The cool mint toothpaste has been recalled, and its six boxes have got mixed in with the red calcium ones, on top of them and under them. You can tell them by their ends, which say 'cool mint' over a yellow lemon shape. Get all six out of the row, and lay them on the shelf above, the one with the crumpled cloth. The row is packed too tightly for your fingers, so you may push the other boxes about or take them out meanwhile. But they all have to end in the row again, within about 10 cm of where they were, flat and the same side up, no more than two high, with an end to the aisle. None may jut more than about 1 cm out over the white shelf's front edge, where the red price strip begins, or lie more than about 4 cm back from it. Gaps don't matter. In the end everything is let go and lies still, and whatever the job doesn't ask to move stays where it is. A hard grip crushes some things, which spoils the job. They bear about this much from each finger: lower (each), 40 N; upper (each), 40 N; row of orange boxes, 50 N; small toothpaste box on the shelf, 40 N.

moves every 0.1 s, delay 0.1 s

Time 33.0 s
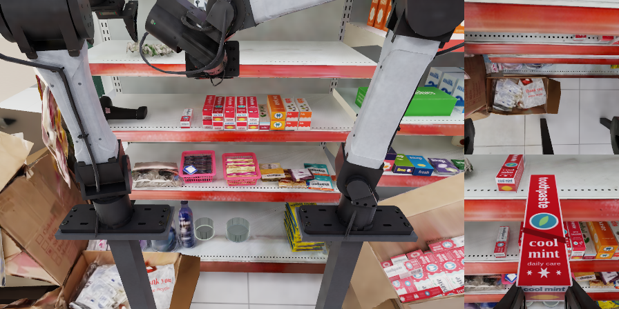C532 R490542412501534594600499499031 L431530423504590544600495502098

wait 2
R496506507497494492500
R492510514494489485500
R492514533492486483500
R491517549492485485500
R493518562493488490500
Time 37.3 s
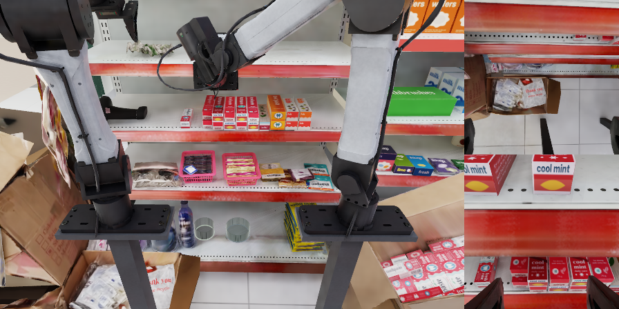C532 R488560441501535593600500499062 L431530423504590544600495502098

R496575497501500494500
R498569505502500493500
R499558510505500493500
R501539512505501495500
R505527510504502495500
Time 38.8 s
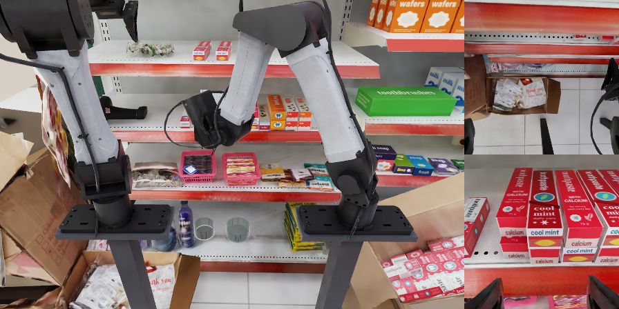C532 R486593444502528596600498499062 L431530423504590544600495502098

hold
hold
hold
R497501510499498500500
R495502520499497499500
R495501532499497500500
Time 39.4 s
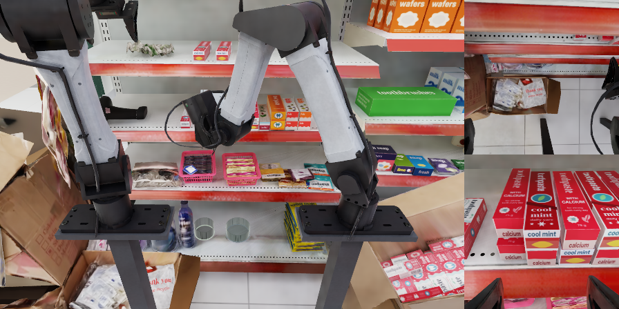C532 R487593447503528596600497497062 L431530423504590544600495502098

R493499537499496500500
R494498530500497501500
R494498521500498502500
R493499510499497501494
R493499506499497502494
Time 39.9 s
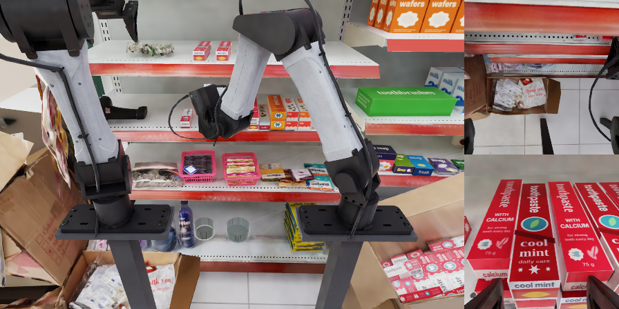C532 R488593457505528596600497495061 L431530423504590544600495502098

R493499503499497501489
R493499502499497501489
R493500502499497501489
R493500502499497501489
R494500501500497501489
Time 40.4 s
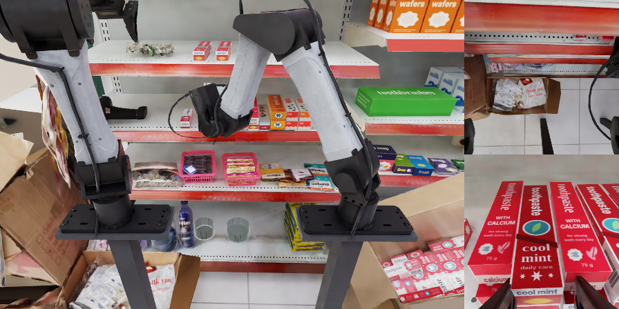C532 R488593458504528596600498496042 L431530423504590544600495502098

R496500501500498501489
R498501500500499500489
R499500500500499500489
R499500500500499500489
R499501500500500500489
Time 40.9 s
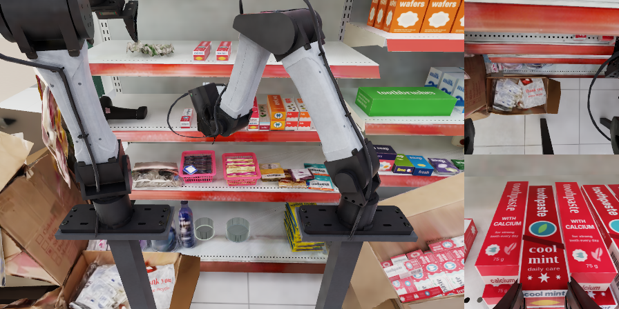C532 R487593459503528596600498498031 L431530423504590544600495502098

R502495494502502501494
R505490487504504501494
R507477469503505503494
R509463453502507504504
R508449436503508507500
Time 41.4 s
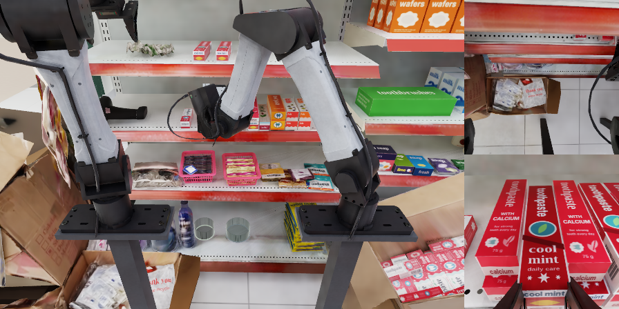C532 R487592454504529596600496497031 L431530423504590544600495502098

R507439431507509512500
R510440427509510515500
R513446425509510517500
R523451429508507513500
R531451434508505512500
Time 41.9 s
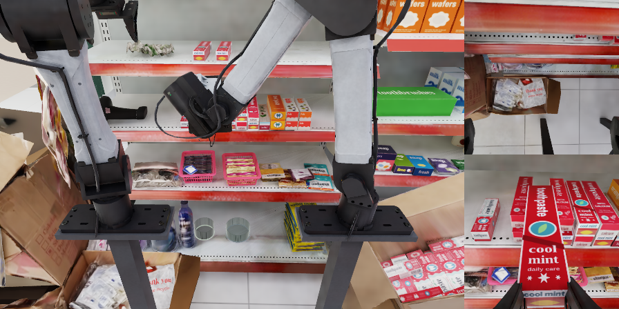C532 R487577420502533594600494500031 L431530423504590544600495502098

R540439456507502506500
R543429474506500504500
R540424494506501503500
R534427505506501502500
R523440510506502505500
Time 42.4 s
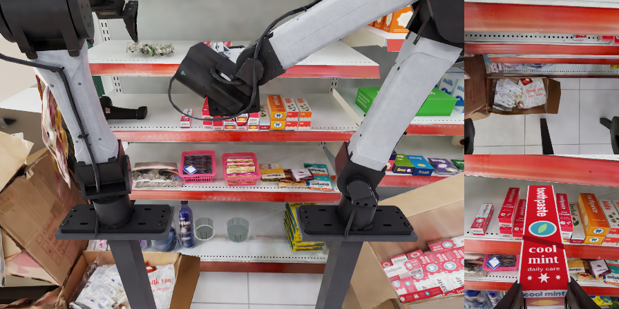C532 R500557408500533594600493503031 L431530423504590544600495502098

R520454510506504505500
R514472505505503503500
R510483502504503502500
R508486500503502502500
R508486500503502503500
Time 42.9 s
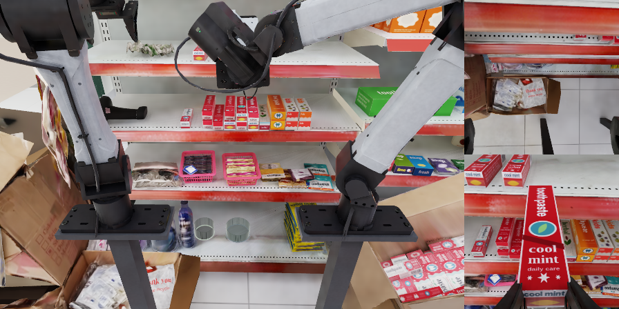C532 R504546411500531595600496501031 L431530423504590544600495502098

R508486500504502503500
R508486500504503503500
R507488500504503502500
R505492500503503501500
R504494500502502501500
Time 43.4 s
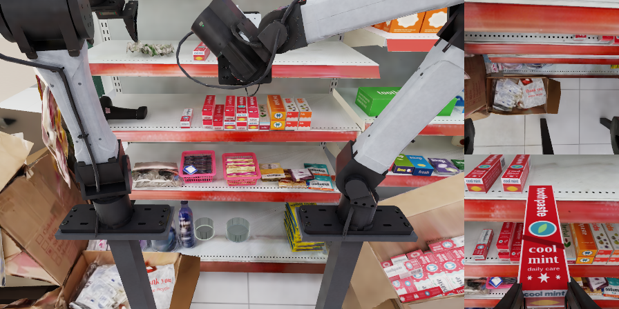C532 R505544411500529596600498501031 L431530423504590544600495502098

R502496500
R501498500
hold
hold
hold
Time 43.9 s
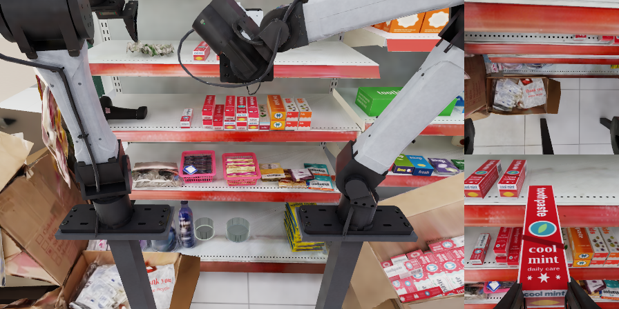C532 R506542412501528596600498499031 L431530423504590544600495502098

R493505507497494494500
R486509514494488487500
R484512535493486486500
R482515551493485487500
R485517563494488490500
R485517567495489493500
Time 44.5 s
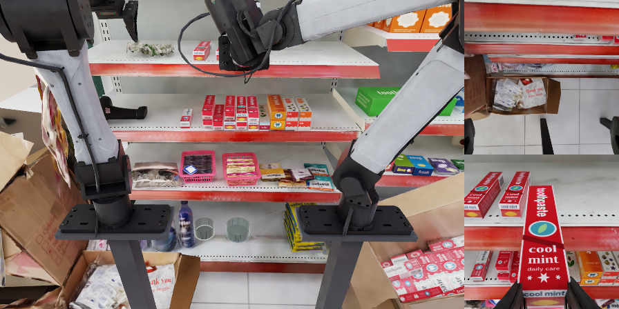C532 R505541429500528596600497501031 L431530423504590544600495502098

R488511570496491497500
R491508571498494499500
R493509562498496499500
R495511554498498499500
R496514535498498500500
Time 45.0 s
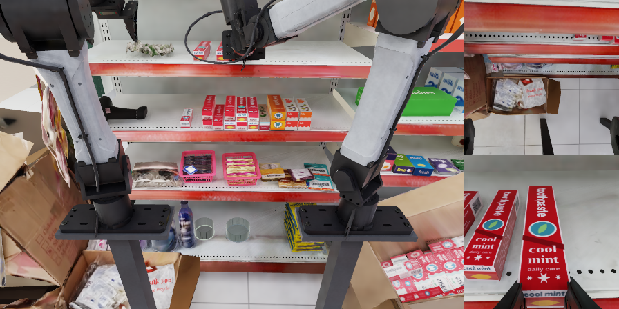C532 R507542455504528596600498497031 L431530423504590544600495502098

R497516521499499500500
R495515509499497500500
R494513505498496499500
R495514503498496499500
R494515503497496499500
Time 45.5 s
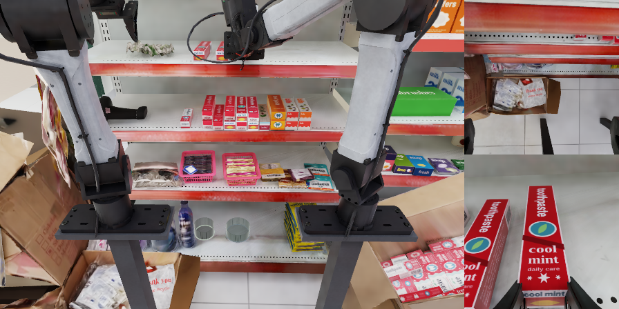C532 R508543462506527596600500494031 L431530423504590544600495502098

R494517502497496498500
R494519502496496498500
R494518501496496498516
R494518501497496498516
R495518501497496498509
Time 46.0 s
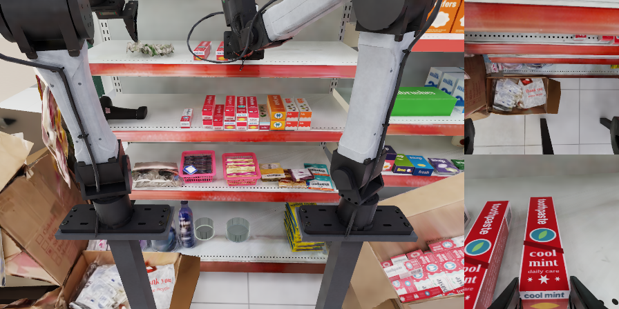C532 R507543462506526596600501494041 L431530423504590544600495502098

R495519501496496497500
R495521500495496497500
R495520500495496497500
R496516500496496497500
R498509500498497498500
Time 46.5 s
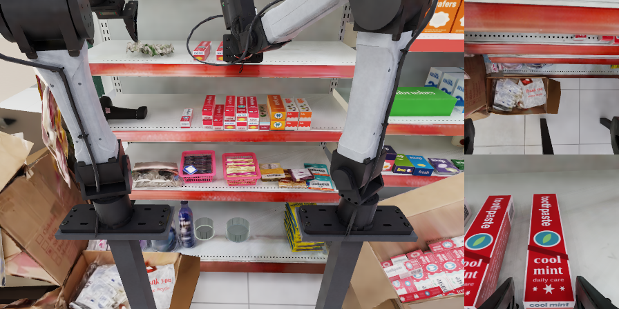C532 R506546462504527596600500495046 L431530423504590544600495502098

R499504500
hold
hold
hold
hold
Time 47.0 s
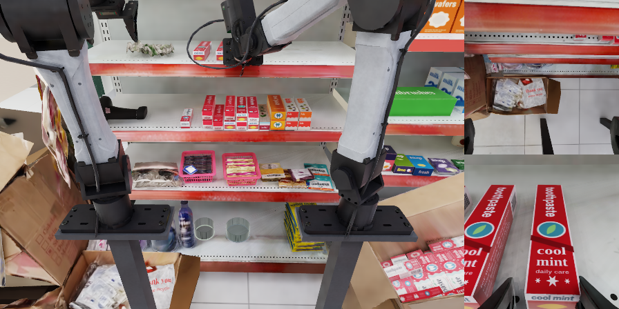C532 R506548462503529596600498498046 L431530423504590544600495502098

hold
hold
R503499491500503502500
R505498481500505503500
R506495461498505504500
R504490444497504504500
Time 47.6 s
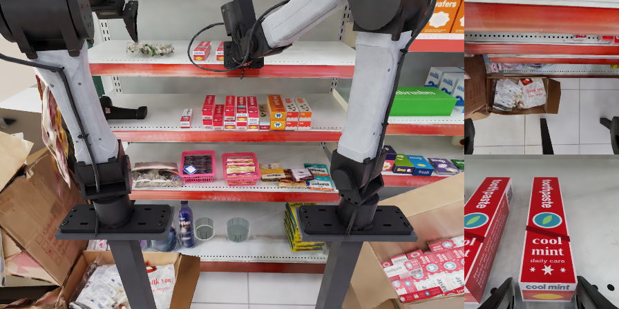C532 R507550460504531595600497496046 L431530423504590544600495502098

R501503443498502504517
R500516452501501504517
R501541468501502503508
R500556480501501502500
R500567491501501500500
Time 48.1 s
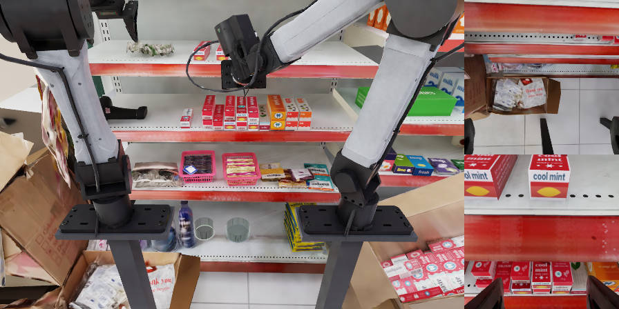C532 R505560441501534594600499500062 L431530423504590544600495502098

R499577496500501496500
R500571503501501495500
R501563508502501495500
R503542509503502496500
R505529509502502497500
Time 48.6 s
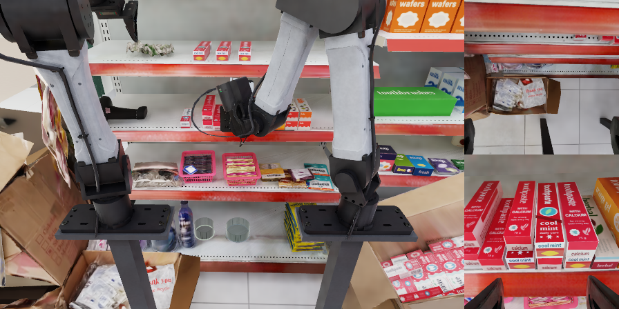C532 R504590442500530595600500500062 L431530423504590544600495502098

R505511506502502499500
R503504503
hold
hold
hold
